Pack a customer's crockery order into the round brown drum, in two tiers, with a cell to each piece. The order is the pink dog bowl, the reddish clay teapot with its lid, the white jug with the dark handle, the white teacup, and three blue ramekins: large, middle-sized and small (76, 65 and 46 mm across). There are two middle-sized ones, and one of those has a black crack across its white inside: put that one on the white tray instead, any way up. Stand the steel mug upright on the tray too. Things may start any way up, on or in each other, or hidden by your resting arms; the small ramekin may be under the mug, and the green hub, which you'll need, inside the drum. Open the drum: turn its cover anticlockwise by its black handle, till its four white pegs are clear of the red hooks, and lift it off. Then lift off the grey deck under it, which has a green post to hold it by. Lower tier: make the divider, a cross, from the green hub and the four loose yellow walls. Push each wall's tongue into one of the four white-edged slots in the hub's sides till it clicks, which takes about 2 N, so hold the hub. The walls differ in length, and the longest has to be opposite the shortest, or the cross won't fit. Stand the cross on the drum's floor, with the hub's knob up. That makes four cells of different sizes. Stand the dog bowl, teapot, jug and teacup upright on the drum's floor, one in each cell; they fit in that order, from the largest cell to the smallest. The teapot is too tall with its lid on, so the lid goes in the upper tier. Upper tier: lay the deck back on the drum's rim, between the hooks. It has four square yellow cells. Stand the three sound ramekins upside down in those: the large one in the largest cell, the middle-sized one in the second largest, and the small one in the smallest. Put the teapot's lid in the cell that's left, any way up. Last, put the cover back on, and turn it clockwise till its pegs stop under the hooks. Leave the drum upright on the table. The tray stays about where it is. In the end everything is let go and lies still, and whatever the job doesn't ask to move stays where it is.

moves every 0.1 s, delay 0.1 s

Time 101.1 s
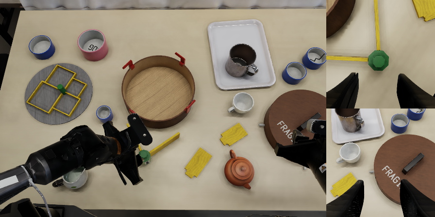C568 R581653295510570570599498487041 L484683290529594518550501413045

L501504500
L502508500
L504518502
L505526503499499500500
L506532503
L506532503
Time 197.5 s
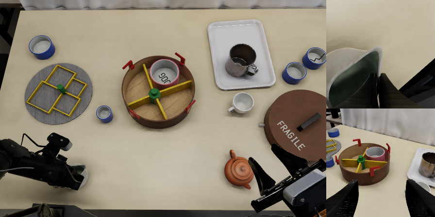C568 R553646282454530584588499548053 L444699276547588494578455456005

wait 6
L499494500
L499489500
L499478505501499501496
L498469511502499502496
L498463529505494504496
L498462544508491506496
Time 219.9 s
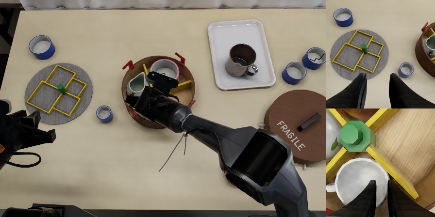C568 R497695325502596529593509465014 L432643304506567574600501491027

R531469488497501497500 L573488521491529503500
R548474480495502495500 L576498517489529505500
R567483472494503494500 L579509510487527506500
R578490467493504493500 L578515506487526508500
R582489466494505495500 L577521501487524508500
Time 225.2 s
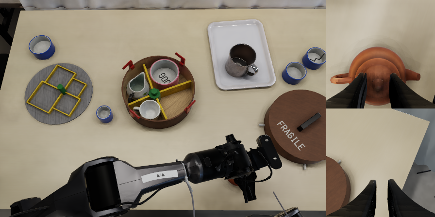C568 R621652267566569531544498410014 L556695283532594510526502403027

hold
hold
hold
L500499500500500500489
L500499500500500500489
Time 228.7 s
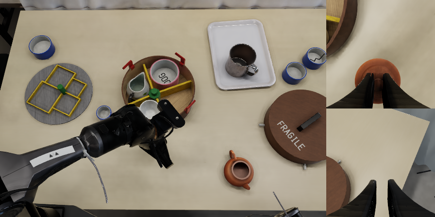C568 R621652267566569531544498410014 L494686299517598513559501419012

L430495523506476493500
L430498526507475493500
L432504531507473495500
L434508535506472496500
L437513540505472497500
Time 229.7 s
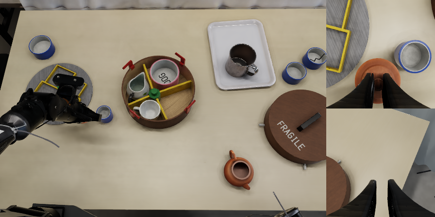C568 R621652267566569531544498410014 L439695324506595530598500480012

L453514537504484500500
L464510528504488500500
L480504517503494500500
L490500511502497500500
L496498507
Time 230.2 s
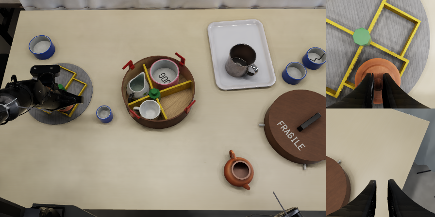C568 R621652267566569531544498410014 L424701335500595532600500498012

L498498505
L498498504
L498498504
L498499504
L499499503
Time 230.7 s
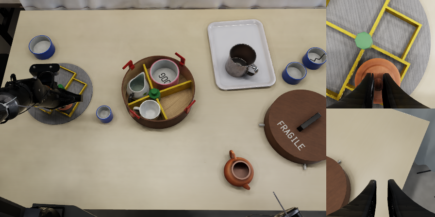C568 R621652267566569531544498410014 L424700336500594533600500499012

L500499502
hold
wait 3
L500503500
L500506500
L500509500498500500500
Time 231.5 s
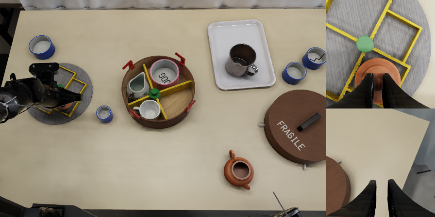C568 R621652267566569531544498410014 L423701337500594534600500499012

L500510498
L500508498
L500504499
hold
hold
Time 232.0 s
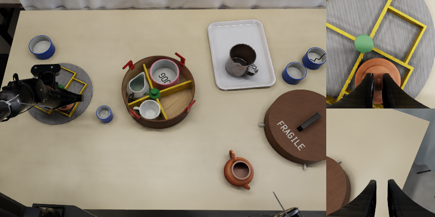C568 R621652267566569531544498410014 L423703337500595532600500499012

hold
L500501499
L500502499
L500503499499500499500
L500504498
L500503498
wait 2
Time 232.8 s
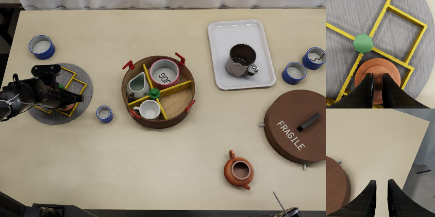C568 R621652267566569531544498410014 L424704337501595532600500499012

hold
L499502498
L500504498
L500504498
L500503498
L500502497
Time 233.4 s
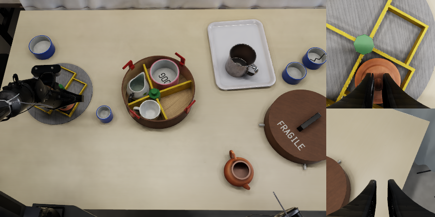C568 R621652267566569531544498410014 L423704337501595532600499499012

L500502497
L501502497
L501502497
L501502497
L501502497
R494500508500495501500 L500502497499500500526
R488501516500490501500 L500502498499500500526
R471503531500478502507 L500495499499500500516
R459505541499469504507 L500488501
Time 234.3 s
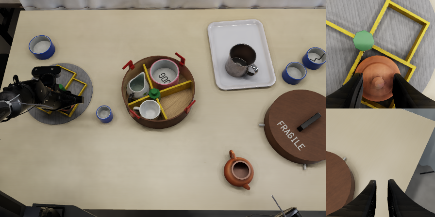C568 R618652270562569536551499414015 L423705336501595532600499499036

R447514543495463507500 L500476500
R440521541492461509500 L500464501
R436530534487460511500 L498449497505499501500
R436538526481462511500 L497441490508499502500
R436542518476463510500 L496434480512498502500
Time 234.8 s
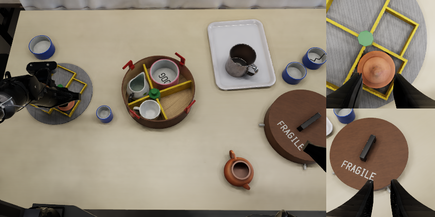C568 R596659287529579554588500452020 L424695335501594533600499500036

R435543513472464508500 L496432471514497502500
R436542508470466505500 L496435461515497502500
R436539506469466502500 L495438456516496502500
R435532506472467498500 L496445451516496502500
R433529506475468496500 L496450448516495502500
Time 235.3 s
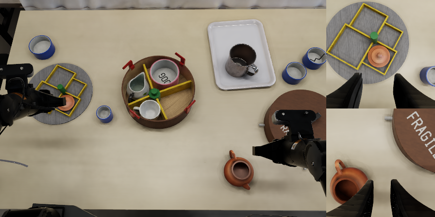C568 R570676291499597524600500503020 L422668322498585553600501503036

R445521504481475496500 L497459446516495502500
R457515503487482497500 L497466446516495502500
R476507502493491498500 L497477457513496501500
R488503500497496499500 L497485467510496501500
R495500500 L498491482505498501500
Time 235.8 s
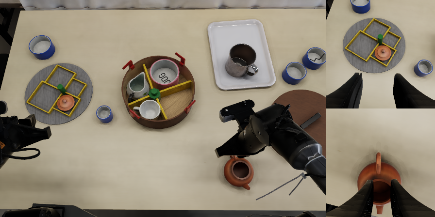C568 R552684293500600502594499533020 L421653303493570571600501509036

R498499500 L499496491
R498499501 L499497496
R498499501 L499497498
L499497498
L499497498
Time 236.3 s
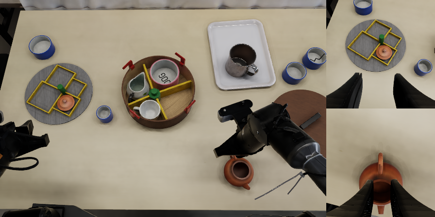C568 R552684293500600501594499533020 L421652300492568572599501510036

L499497498
L499497499
L499497500
L500497501
L500497501
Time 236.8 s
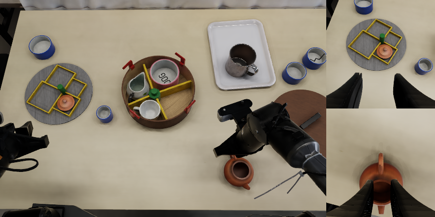C568 R551684294500600501594499533020 L421652299492569572599501510036

L500498501
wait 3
R500505500
R499509500
R499518499
R499527498
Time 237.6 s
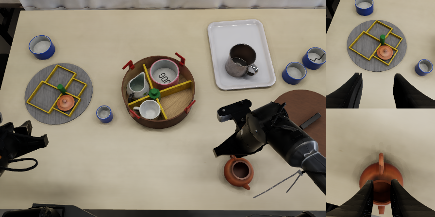C568 R551685293501600500594499533020 L421651299491568573599502510036

R499532498
R499534499
R500530499
R500526500
R500518500
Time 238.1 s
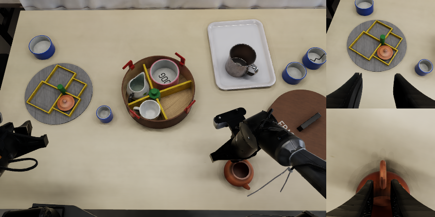C568 R551697293501600499594499533020 L421651299491568573599502510036

R500512500
R501507500
R501505499
R501504498
R502503498
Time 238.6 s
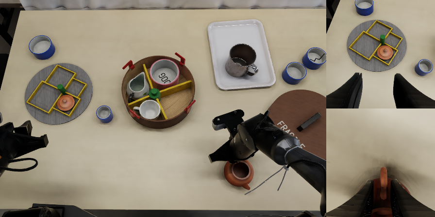C568 R551700293501600500594499533020 L421651299491568573599502510036

R502503498
R502503498
R501502499
hold
hold
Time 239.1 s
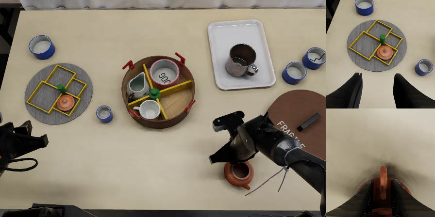C568 R551701292501600500594499533020 L421651299491568573599502510036

R500500500499500501490
R500500500499500501490
R500500500500500500494
hold
hold
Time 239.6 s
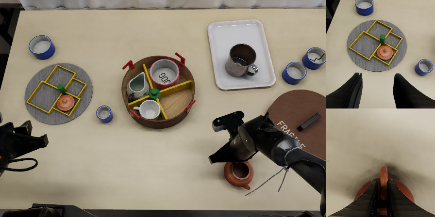C568 R551701292500600500594500533011 L421651299491568573599502510036

hold
R501500500500500500489
R501500500500500500489
R501500500500500500493
R500500500500501500493
R500500500500501500493
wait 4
R500494500
R500489501
R501481501500502500493
